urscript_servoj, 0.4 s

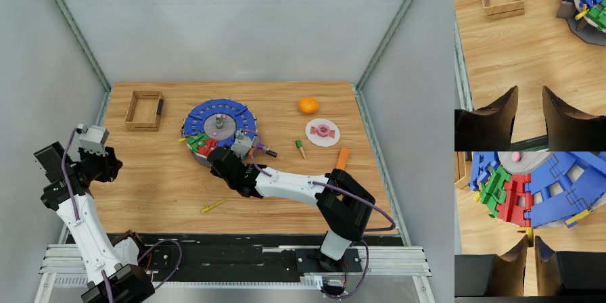R joints 58 97 62 -3 31 65, 294 61 115, 78 30 -56, -8 -83 -56, 9. L joints 36 49 55 -51 40 33, 234 358 224, 81 -20 -55, -23 -97 0, 33. Camera -142 -3 941, 50 2 -86, 2 -100 -2
servoj([1.0066, 1.6989, 1.0830, -0.0544, 0.5379, 1.1259]) # right
rq_move(229) # right
servoj([0.6272, 0.8575, 0.9626, -0.8817, 0.7040, 0.5723]) # left
rq_move(159) # left

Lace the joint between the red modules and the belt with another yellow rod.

servoj([1.0188, 1.7054, 1.1016, -0.0889, 0.6002, 1.1083]) # right
rq_move(255) # right
rq_move(156) # left
